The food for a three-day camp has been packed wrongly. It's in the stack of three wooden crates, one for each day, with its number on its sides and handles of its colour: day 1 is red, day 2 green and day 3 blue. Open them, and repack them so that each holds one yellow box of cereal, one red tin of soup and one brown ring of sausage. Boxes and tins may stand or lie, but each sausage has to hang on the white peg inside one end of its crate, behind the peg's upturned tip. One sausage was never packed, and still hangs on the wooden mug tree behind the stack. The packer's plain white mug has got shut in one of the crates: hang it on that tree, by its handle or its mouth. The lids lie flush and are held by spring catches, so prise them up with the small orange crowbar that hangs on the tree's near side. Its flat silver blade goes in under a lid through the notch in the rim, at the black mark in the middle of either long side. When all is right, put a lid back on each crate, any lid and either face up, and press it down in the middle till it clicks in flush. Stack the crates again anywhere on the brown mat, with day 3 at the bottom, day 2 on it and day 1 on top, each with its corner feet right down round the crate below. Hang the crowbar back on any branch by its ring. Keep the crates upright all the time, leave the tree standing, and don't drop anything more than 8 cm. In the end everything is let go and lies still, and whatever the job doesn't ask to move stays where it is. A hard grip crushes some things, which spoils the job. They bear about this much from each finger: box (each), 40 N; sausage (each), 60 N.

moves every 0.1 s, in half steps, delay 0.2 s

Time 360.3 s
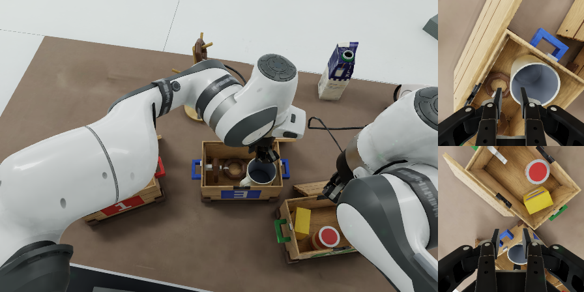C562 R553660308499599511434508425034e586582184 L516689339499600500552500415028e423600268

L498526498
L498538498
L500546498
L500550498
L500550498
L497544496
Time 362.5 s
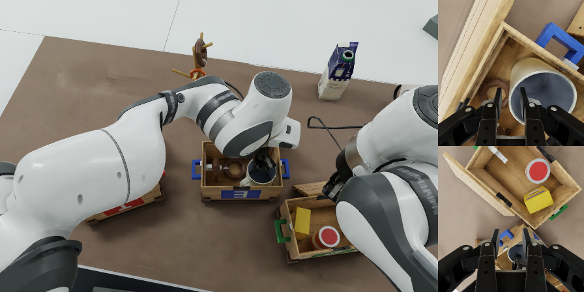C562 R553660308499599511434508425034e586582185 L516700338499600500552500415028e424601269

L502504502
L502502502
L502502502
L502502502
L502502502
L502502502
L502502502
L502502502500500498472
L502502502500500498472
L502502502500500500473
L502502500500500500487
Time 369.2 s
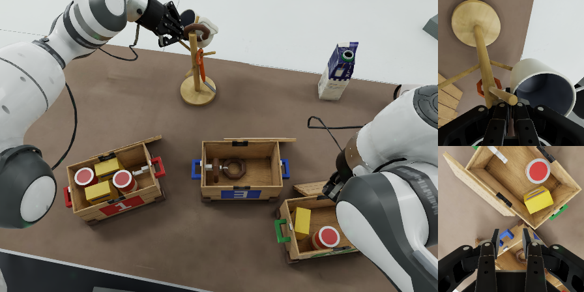C562 R553660308499599511434508425034e586582185 L470662421560577521511466593005e402608291

L503502506
L503502507
L503502507
L503502507
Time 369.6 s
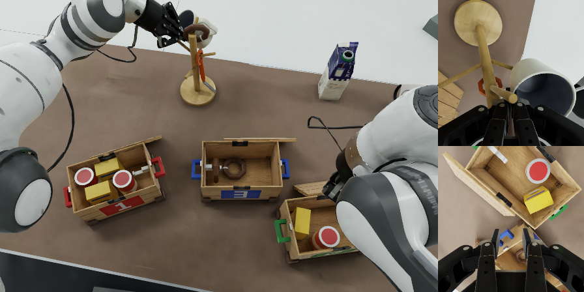C562 R553660308499599511434508425034e586582185 L469661420560577521511466593005e401606289

L503502507
L503502507
L503502507
L503502507
L500498512
L498494519
L496492521
L494488524
L492486522
L492484520
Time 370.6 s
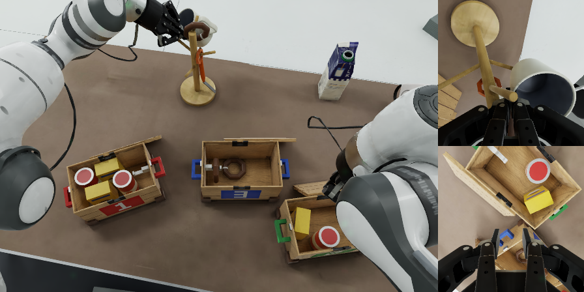C562 R553660308499599511434508425034e586582185 L469661422560577522510465593005e402607291

L488482523
L485480525
L480476534
L476472543
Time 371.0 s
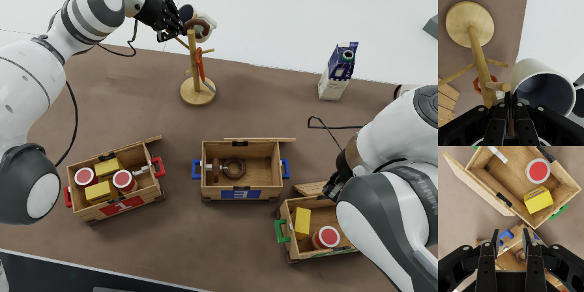C562 R553660308499599511434508425034e586582185 L469660425560577522511464593005e402610293

L475472550
L473476552
L477486541
L481494528497496505496
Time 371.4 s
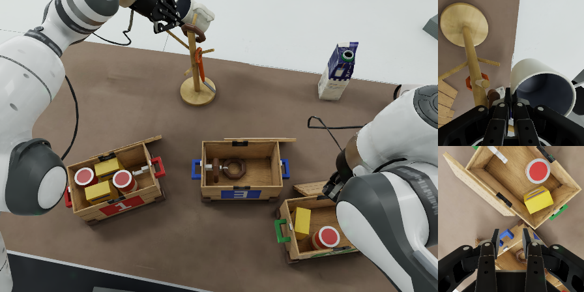C562 R553660308499599511434508425034e586582185 L467656429562576521512464593005e401615298

L483500518497496505496
L483500507495496505496
L482498503495496505496
L480496502495496507496
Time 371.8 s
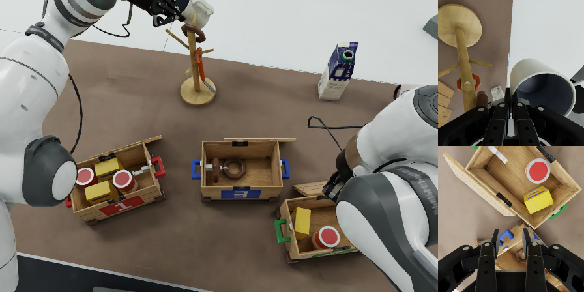C562 R553660308499599511434508425034e586582185 L467655433563575521512464593005e401622302

L480498504497496507496
L486500503
L494502501
L502504500
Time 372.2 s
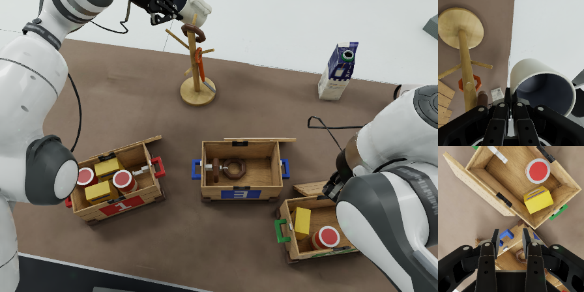C562 R553660308499599511434508425034e586582185 L465654433561577521511466593005e401623303

L504504499
L504502499
hold
hold
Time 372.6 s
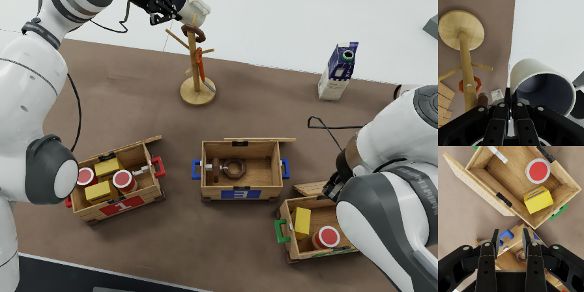C562 R553660308499599511434508425034e586582185 L464655434560577521511466594005e401624304

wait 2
L471500499498500500496
L443502499
L404504500496502499496
L381506497494504499496
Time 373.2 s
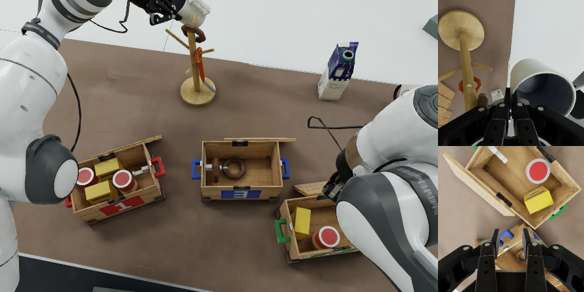C562 R553660308499599511434508425034e586582185 L463655434560577521510466594005e400624304

L369504489491506498496
L369502485491506498496
L379496463487508494496
L387494443480508494496
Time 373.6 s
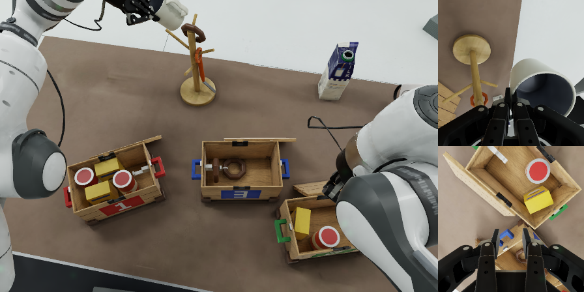C562 R553660308499599511434508425034e586582185 L445657435559579519510470595005e393624305

L412490403472510493496
L432486371464512491496
L459486341457512490496
L476486323453512489496
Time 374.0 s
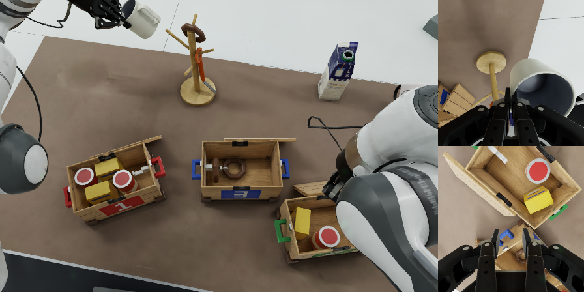C562 R553660308499599511434508425034e586582185 L425659428558581508512481598005e385622304

L507494319451510489496
L532500320451508489496
L566512338457506490496
L588520356464504491496
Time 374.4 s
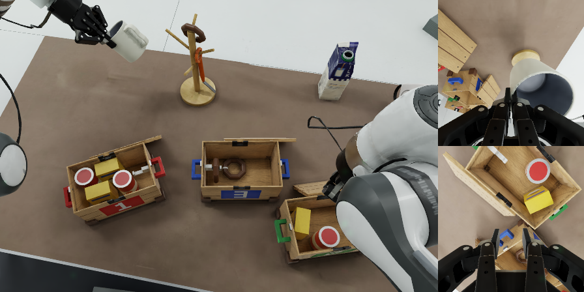C562 R553660308499599511434508425034e586582185 L419658410559580489517501598005e382615299

L606528375470502492496
L615530388472502493496
L617530400476500492496
L617530410478498492496
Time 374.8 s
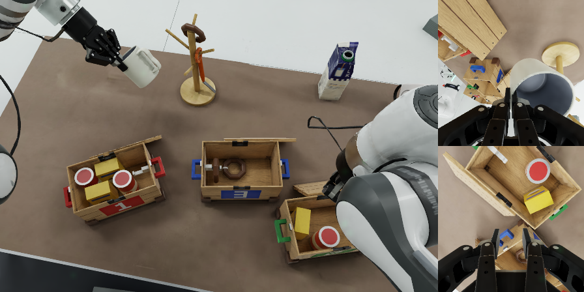C562 R553660308499599511434508425034e586582185 L431662390559575469522522595005e385607293

L599536442484496491496
L580542472488494492496
L553540500492492491496
L534538520494492491496
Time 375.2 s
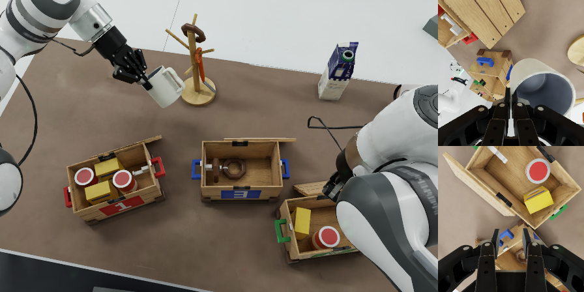C562 R553660308499599511434508425034e586582185 L447668379557572460525531592005e390605291

L522526520496492491496
L518512517498494490496
L519498513498494490496
L518490509500494490496
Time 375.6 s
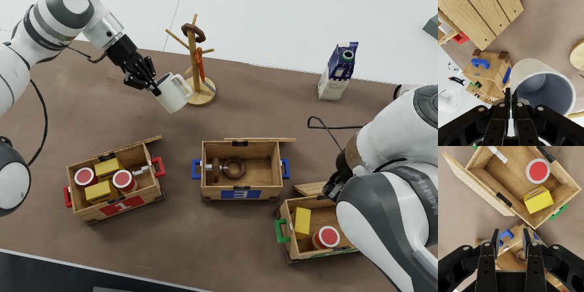C562 R553660308499599511434508425034e586582185 L450674380557571459524534591005e391607292

L518488507500494490496
L517490505498494490496
L513494504498496492496
L506498501499496494496
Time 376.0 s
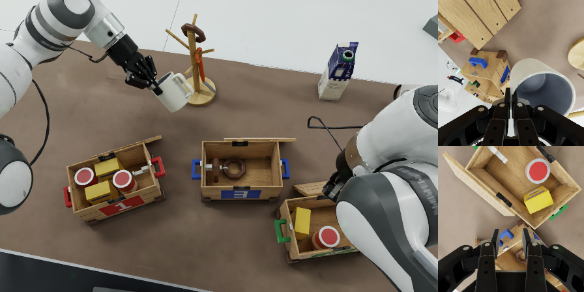C562 R553660308499599511434508425034e586582185 L451674381559570459524533591005e391608293

hold
L500504498
L499504496
L501504494
